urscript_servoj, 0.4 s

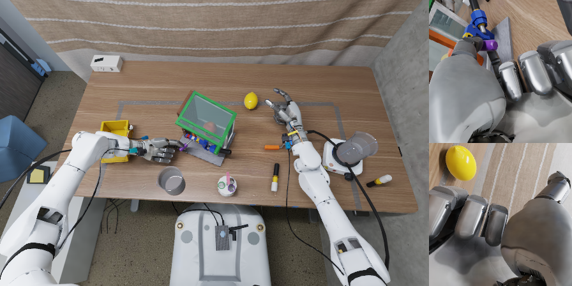R joints -47 -29 -21 -73 36 15 -1, 673 -196 154, 49 87 4, -79 43 43, 96, tips -68 -109 236, -69 -225 235, -26 -143 137, -5 -145 133, 14 -152 125. L joints 29 50 35 -81 -59 59 -34, 494 143 86, -17 -98 11, 1 -11 -99, 10, tips -55 159 213, -56 180 216, -29 154 120, -8 155 117, 11 162 110. Camera 146 2 863, 42 2 -91, 2 -100 -2
servoj([-0.8232, -0.5099, -0.3745, -1.2782, 0.6258, 0.2534, -0.0148]) # right
rq_move(0) # right
set_thumb([-0.068, -0.109, 0.236]) # right
set_index([-0.069, -0.225, 0.235]) # right
set_middle([-0.026, -0.143, 0.137]) # right
set_ring([-0.005, -0.145, 0.133]) # right
set_little([0.014, -0.152, 0.125]) # right
servoj([0.5010, 0.8652, 0.6176, -1.4110, -1.0286, 1.0309, -0.5872]) # left
rq_move(227) # left
set_thumb([-0.055, 0.159, 0.213]) # left
set_index([-0.056, 0.180, 0.216]) # left
set_middle([-0.029, 0.154, 0.120]) # left
set_ring([-0.008, 0.155, 0.117]) # left
set_little([0.011, 0.162, 0.110]) # left

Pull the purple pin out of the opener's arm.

servoj([0.6018, 0.8725, 0.5116, -1.4869, -1.1140, 1.0529, -0.4637]) # left
rq_move(245) # left
